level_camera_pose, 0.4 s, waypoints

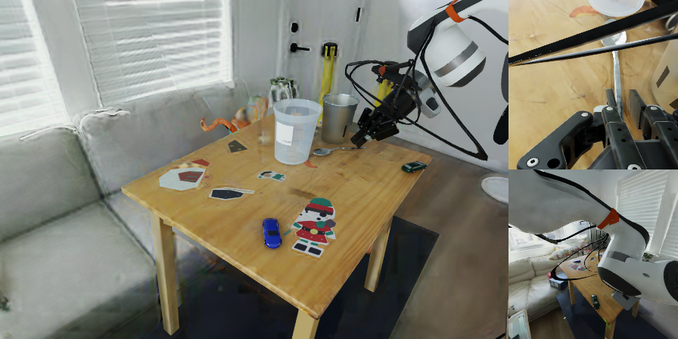R 283 392 797, -72 66 -21, -28 0 96, 20. Camera 420, 0 52 85, 100 0 0
R571598449428566479472500596020

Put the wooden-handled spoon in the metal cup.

R569601449428567479472500596020
